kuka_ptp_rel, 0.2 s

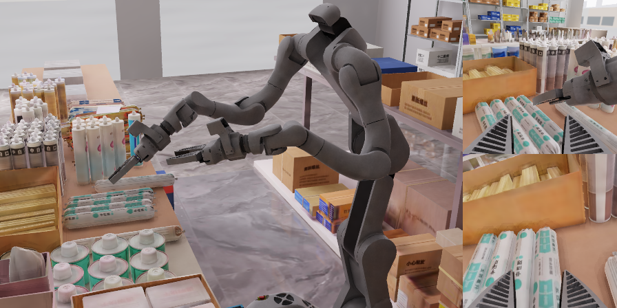R joints -22 -4 -18 -87 51 -50 -37, 777 -49 92, 79 18 -59, 1 -96 -28, 55. L joints 61 25 -5 -136 -26 48 -20, 590 102 204, 79 -54 -28, -56 -83 4, 60. Base. Camera 913 1753 825, -28 -90 -34, -96 30 0

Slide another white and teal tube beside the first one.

L: PTP_REL {A1 4.71, A2 0.58, A3 -1.96, A4 -5.64, A5 0.39, A6 -1.07, A7 -4.20}
L: GRIP(61.4)
